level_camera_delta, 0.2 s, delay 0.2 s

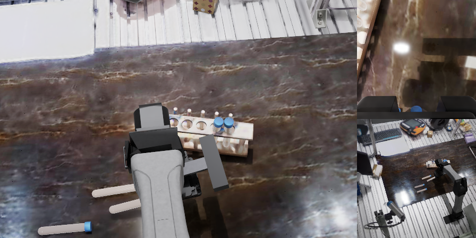R -44 759 267, 17 98 12, 24 8 -97, 15. Camera 805, 0 86 50, 100 0 0

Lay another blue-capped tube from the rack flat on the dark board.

R487521499491510516485
